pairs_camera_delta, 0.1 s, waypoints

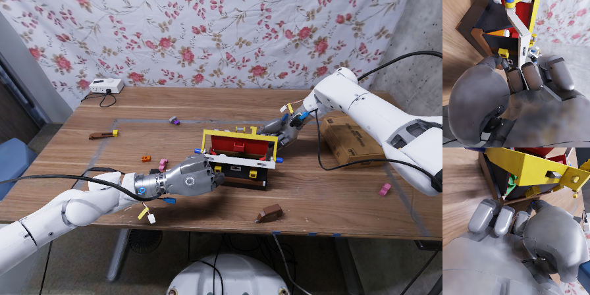R 103 -16 768, -87 49 -6, -21 -49 -85, 0, tips -32 -157 228, -34 -163 228, -13 -138 139, 5 -143 129, 24 -149 124. L -15 83 655, 39 -13 91, 80 -44 -41, 0, tips -47 164 216, -49 169 219, -25 148 130, -6 153 123, 13 163 111. Camera 617, -1 -69 -73

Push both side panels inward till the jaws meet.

R: position x=-2 y=+8 z=-1 rotation rx=+0.3 ry=-0.1 rz=+0.2 thumb thumb_x=+0 thumb_y=+1 thumb_z=+0 index index_x=+0 index_y=+0 index_z=+0 ring ring_x=+0 ring_y=+0 ring_z=+0 | L: position x=+0 y=-1 z=+0 rotation rx=-0.1 ry=-0.1 rz=+0.1 thumb thumb_x=-1 thumb_y=-1 thumb_z=+1 index index_x=+0 index_y=-1 index_z=+0
